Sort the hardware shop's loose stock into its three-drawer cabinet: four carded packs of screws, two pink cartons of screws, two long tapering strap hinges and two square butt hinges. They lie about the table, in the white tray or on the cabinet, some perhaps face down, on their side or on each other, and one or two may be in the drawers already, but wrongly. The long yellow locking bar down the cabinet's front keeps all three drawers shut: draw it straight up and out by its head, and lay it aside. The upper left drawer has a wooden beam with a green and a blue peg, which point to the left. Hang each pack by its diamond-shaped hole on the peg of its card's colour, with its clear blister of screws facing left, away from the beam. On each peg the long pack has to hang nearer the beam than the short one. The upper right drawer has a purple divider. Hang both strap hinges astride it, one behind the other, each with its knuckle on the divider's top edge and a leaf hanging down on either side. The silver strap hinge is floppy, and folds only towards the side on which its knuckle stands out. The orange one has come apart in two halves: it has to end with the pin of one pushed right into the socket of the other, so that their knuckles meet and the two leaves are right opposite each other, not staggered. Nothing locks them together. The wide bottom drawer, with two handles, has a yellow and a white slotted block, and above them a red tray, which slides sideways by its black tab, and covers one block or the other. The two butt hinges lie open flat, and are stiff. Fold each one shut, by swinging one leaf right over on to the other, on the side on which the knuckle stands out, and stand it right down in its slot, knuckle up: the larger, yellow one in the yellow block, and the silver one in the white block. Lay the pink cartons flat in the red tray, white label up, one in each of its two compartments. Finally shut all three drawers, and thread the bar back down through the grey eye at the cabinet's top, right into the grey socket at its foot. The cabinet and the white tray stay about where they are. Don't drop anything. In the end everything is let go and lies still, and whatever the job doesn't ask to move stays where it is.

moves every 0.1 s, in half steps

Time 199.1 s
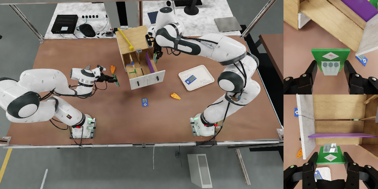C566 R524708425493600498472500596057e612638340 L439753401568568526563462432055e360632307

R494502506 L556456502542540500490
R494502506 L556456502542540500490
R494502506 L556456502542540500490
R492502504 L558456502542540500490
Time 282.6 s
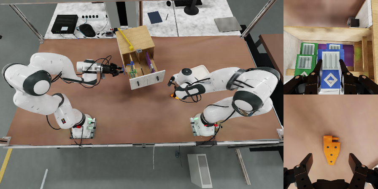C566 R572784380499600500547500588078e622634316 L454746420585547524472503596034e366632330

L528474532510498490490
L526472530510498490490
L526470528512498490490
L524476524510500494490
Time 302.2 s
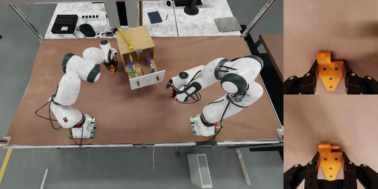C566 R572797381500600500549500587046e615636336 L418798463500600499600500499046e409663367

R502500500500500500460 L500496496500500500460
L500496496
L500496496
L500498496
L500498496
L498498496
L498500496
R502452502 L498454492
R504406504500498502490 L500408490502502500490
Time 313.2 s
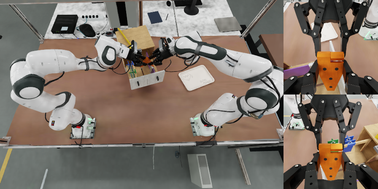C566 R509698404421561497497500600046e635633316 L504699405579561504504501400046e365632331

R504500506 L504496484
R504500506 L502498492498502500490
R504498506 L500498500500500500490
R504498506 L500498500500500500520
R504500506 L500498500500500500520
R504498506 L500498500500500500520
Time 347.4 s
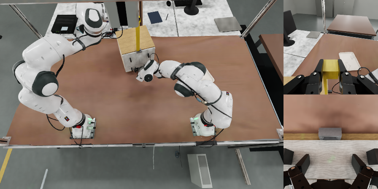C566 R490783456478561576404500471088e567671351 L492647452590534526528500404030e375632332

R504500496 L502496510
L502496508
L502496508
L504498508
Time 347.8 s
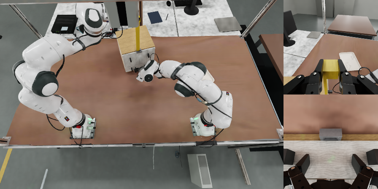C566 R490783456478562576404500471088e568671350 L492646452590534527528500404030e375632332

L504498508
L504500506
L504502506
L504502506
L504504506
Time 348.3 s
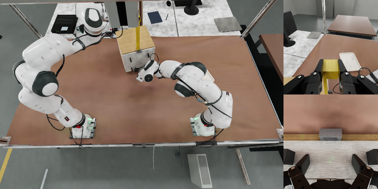C566 R490783456478562576404500471088e568671350 L492646452590534527528500404030e375633332

L502502506
L502502504
hold
hold
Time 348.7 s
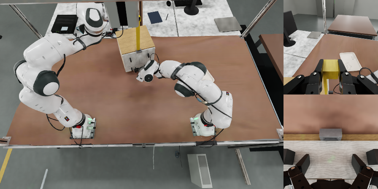C566 R490783456478562576404500471088e568671350 L493646453590534527528500404030e376633332

hold
hold
L496500496500498496490
L492502494500496494490
L492504494500498494490
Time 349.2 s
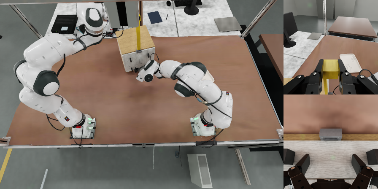C566 R490783456478562576404500471088e568671350 L493645454591532528529499404030e376633332

L492508492
L492510490
L492510490
L492516490
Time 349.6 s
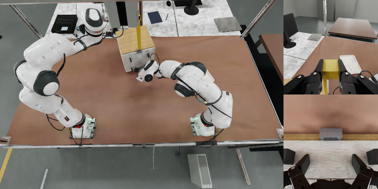C566 R490783456478561576404500472088e568671350 L493645454591531528529499404030e376633332

L492522488
L492522490
L492522490
L494522490
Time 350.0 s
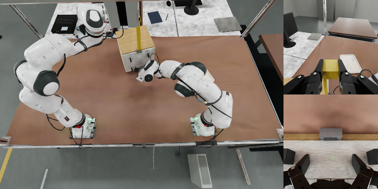C566 R490783456478561576404501472088e568671350 L492648454591531528529499404030e376633332

L494520488
L494526488
L494530488
L494532488
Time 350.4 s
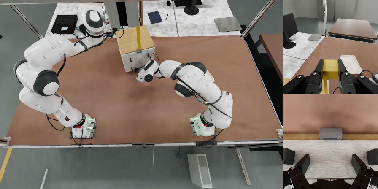C566 R490783456478561576404501472088e568671350 L492648454591530528529499404030e376633332

L494538488
L494544488
L494546488
L494548488
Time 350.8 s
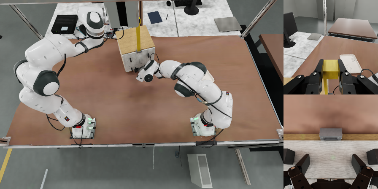C566 R490783456478561576404501472088e568671350 L492651454591530527529499404030e376633332

L494536488
L496524490
L496516490
L496510490
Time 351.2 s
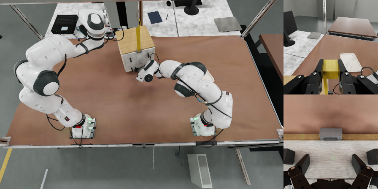C566 R490783456478561576404501472088e568671350 L492654454591531527529499404030e376633332

L496508490
L498508490
L496506490
L496504490
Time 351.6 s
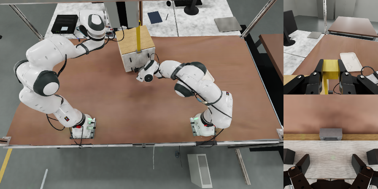C566 R490783456478561576404501472088e568671350 L492656454591531528529499404030e376633332

L496500492
L494496492
L494496492
L494496494
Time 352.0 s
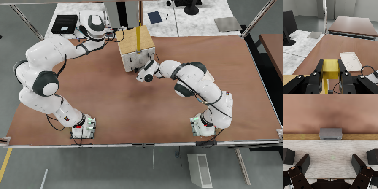C566 R490783456478561576404501472088e568671350 L492656453591531528529500404030e376633332

L496496496
hold
hold
hold
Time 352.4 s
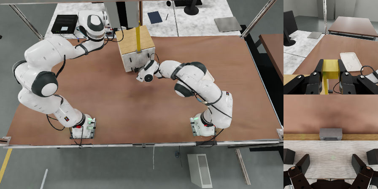C566 R490783456478561576404501472088e568671350 L491655453591531528530500404030e375632331

hold
L504530500
L504560500
L504588500
L504604502
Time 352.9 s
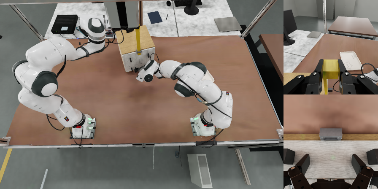C566 R490783456478561576404501472088e568671350 L491662452591530528529500404030e375632331

L506608504
L508608508
L510608510
L512608512
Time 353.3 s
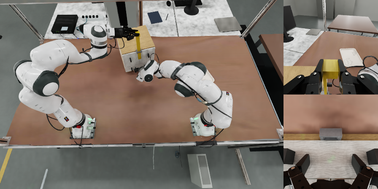C566 R490783456478561576404501471088e568671350 L490677451591530528529499404030e376633332

L514608514
L514610514
L514608512
L514602510
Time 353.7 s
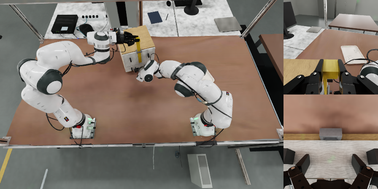C566 R490783456478561576404501471088e568671350 L490690452591530529531499405030e379634335

L514590508502502504490
L514580508
L512574506
L512572506
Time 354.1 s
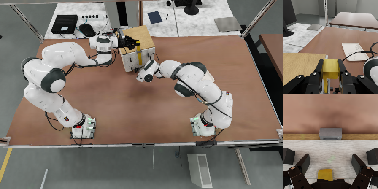C566 R490783456478561576404501471088e568671350 L490700452590531530531500405030e381635338

L512574506502504502490
L512576504
R500502498500500500487 L512560504
R500502496500500500487 L512544504
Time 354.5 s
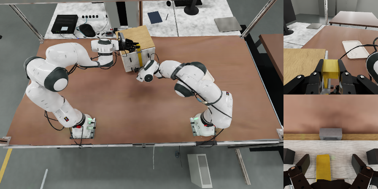C566 R490783456478561576404501471082e568671350 L491707452590531530531501405030e383636339

R502502492500500500472 L512530504
R502502488500500500484 L512522504
R504502488500500500460 L512520504
R504500490500500502469 L510520504
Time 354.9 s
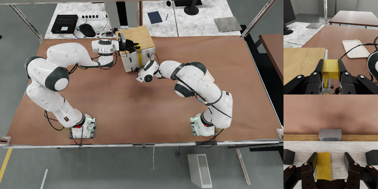C566 R490783455478561576404501471060e568671350 L491708452590531529531501405030e384636340

R504498492500500502471 L510518504
R500494494500500502486 L506516502
R498490492 L504522500502500502490
R498490492 L504526500
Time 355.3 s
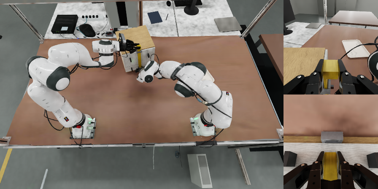C566 R491784455478562576404502471030e567671350 L492709452591531529530501405030e385636341

R498490492 L504532500
R498490492 L504534500
R498490494 L502534500
R500490494 L502532498
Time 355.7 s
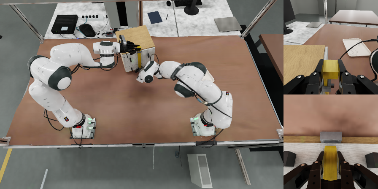C566 R490784454478562576404501471030e567671350 L492713453590531530530502405030e386637342

R502490496 L502532498
R504492496 L502532498
R504496496 L502532498
R506500496 L500532498
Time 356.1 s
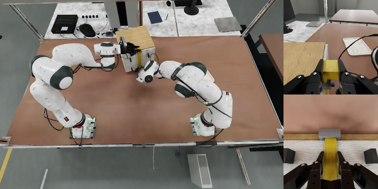C566 R490782454477561576404500471030e568670349 L492716453590531530531502405030e387638343

R506504496 L500526498
R506504496 L500526498
R504502496 L500526498
R504502496 L500524498
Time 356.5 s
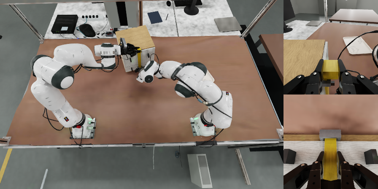C566 R490782454477561576404501471030e568670349 L492719453590531530531502405030e388638344

R504502498 L500524500498502500490
L500528500
L500532500
L500532500
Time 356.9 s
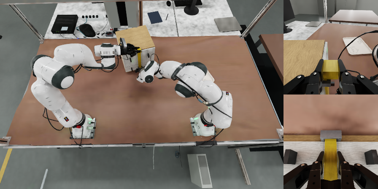C566 R491782453478561576404501471030e568670349 L492719453591530529530502405030e388638344

L500532500
R498500500500500502520 L500532500
R498500500500500502520 L500532500
R498500500500500500519 L500532500
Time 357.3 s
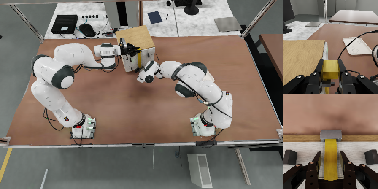C566 R491783453478561576404500472047e568670349 L492719453591530529530502405030e388638344

R498500500500500500507 L500532500
L500532500
L500532500
L500532500
L500532500
L500532500
L500532500
L500532500
L500532500
L500532500
L500532500
L500532500
L500532500
L500532500
L500532500
L500532500
L500514500
L500496500500500500490
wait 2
L500496500500500500516
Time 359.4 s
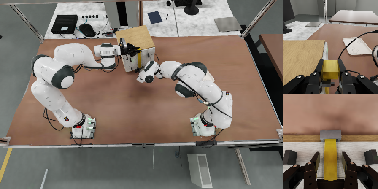C566 R491783453477561576404500472050e568670349 L492719453591530529530502405030e388638344

L500496500500500500516
L500496500500500500516
L500496500500500500509
hold
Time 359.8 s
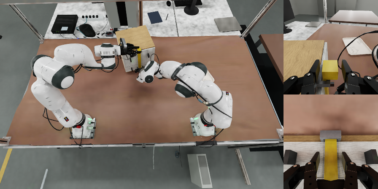C566 R491782453478561576404500472050e568670349 L492719452591530529530502405046e388638344

L498496502
L498496502
L498496502
L498496502
L498496502
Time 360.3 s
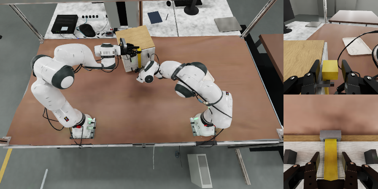C566 R491782453478561576404500472050e568670349 L492719452591530529530502405046e388638344

L498496502
hold
hold
L498466504498502500500
L494438506496504502500
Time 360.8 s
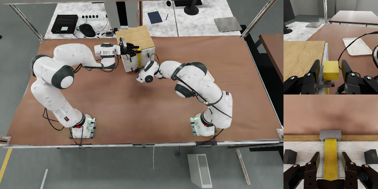C566 R491782453478561576404500471050e568670349 L492717453591529529530502405046e387638344

L494442506496504502500
L492460504
L494486500
L498506496494502504500
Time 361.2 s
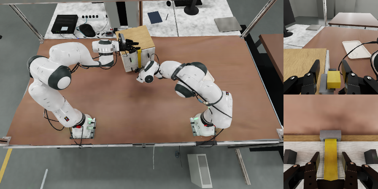C566 R491782453478561576404500471050e568670349 L491709454592528528529502404046e385637342

L498514496494502504463
L498514496494502504463
L498512498496502504465
L498510500498500502480
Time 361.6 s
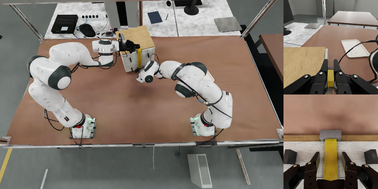C566 R491782453478561576404500471050e568670349 L491710453591530527528501404011e385637342

L500508502498500502495
L500506502
L500504502
L502504502
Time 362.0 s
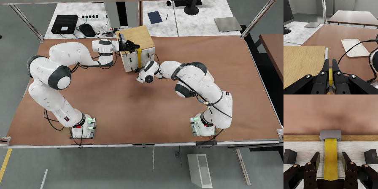C566 R491782453478561576404500471050e568670349 L491711453591531527528500404009e385637342

L502504500
L504504500
L504502500
hold
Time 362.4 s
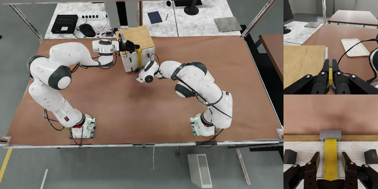C566 R491782453478561576404500471050e568670349 L491711453591531527528500404009e385637342

hold
hold
L502508502
L500520502
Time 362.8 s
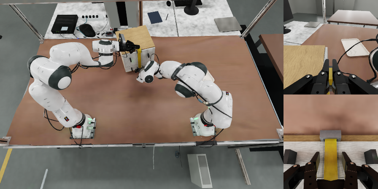C566 R491782453478561576404500472050e568670349 L491712453591531527528500404009e386637342

L500528502
L502530502
L502524502
L502518502
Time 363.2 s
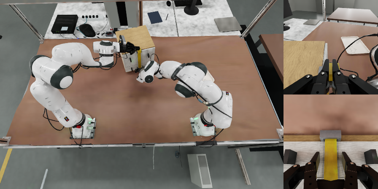C566 R491782453478561576404500472050e568670349 L491716453591533526528499404009e387638344

L502518502504500496500
L502524502504500496500
L502526502504500496500
L502526502504498496500
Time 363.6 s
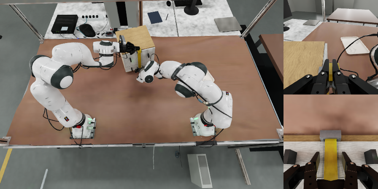C566 R491782453478561576404500472050e568670349 L491716453591532526528499404009e387638344

L502526502
L502526502
L500526500
L500526500
L500526500
L500526500
L500526500
L500526500
L500526500
R510498474 L496498500
R518494444 L492468498500500500500
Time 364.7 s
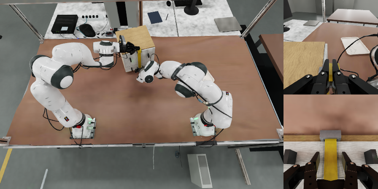C566 R491783453477561576404500471050e568669348 L491716454591532526528499404009e387638344

R520494438 L492460498
R528478426 L468444490
R534458424 L444432482
R538444426 L426428474
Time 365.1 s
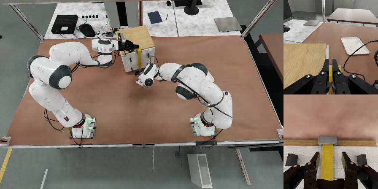C566 R491783446478561576404501471050e568667345 L488711455591533526527500404009e384637342

R540446436 L430440468
R540450440 L432448462
R538456446 L440458460
R536462450 L444464462
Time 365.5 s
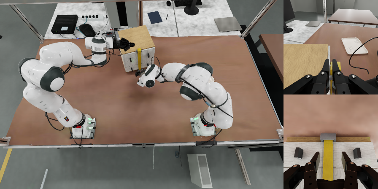C566 R493777440478561576404500472050e572661341 L480705453590533527528500404009e378634337

R532466454 L450466466
R530470458 L456468468
R528472462 L464472470
R526474466 L468474472
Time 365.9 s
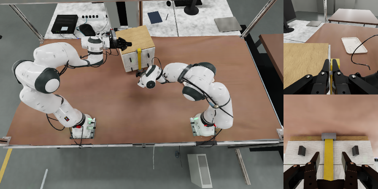C566 R494775437478561576404500472050e574658339 L475702451590534527529500404009e375633334

R526474468 L470474472
R526474468 L472474472
R526474468 L472474472
R524476470 L476476474
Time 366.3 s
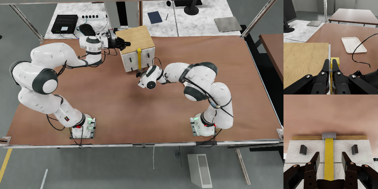C566 R495774435478561576404500472050e575657339 L473701451590534527529500404009e373632333

R522480472 L480478474
R522482476 L484482476
R520484478 L486484478
R520484480 L488484478
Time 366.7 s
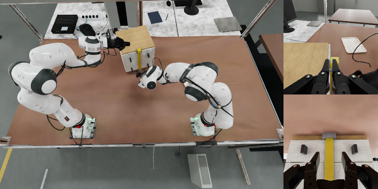C566 R495773434478561576404500472050e576656338 L472700450590534527529500404009e372632332

R520484480 L488484478
R518484482 L488484480
R514488486 L492488484
R508492492 L496494490
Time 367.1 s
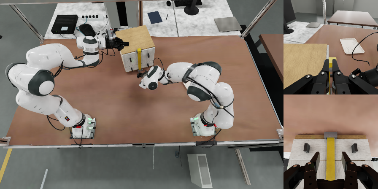C566 R497771432478561576404501471050e578653337 L470698448591532526528499404009e370632330

R504498498 L502498496
L504502500
R496506504 L504504504
R494506504 L502504506
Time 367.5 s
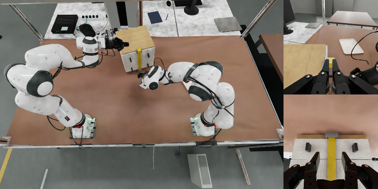C566 R498771432478561576404501471050e580652337 L470698447591532526527499404009e369632329

R494506504 L502504508
R494506504 L502504508
R494506504 L502504508
R494506504 L502504508
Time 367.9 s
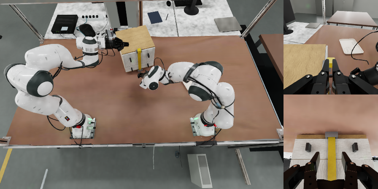C566 R498771432478561576404500472050e580652337 L470698447591532526527499404009e369632329

R494506504 L502504506
R494506504 L502504506
R494504504 L504504506
R492502504 L504504506
R492500504 L504504506
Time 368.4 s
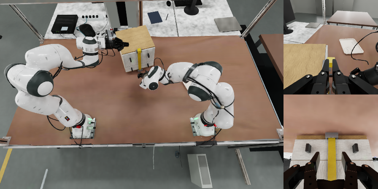C566 R498771432478561576404500472050e579653337 L470698447591532526528499404009e369632329

R494498502 L502502506
L502498506
L502496506
L502496504
